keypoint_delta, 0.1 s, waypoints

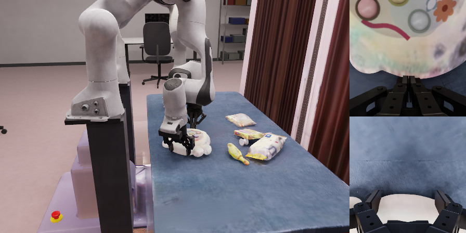R 21 584 1033, 9 98 19, -91 0 42, 70. L 91 573 1247, -5 98 -19, -97 0 26, 1. Camera 603, 0 38 93, 100 0 0

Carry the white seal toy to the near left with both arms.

R510462529510496512502496515 L484460469498498493489498494
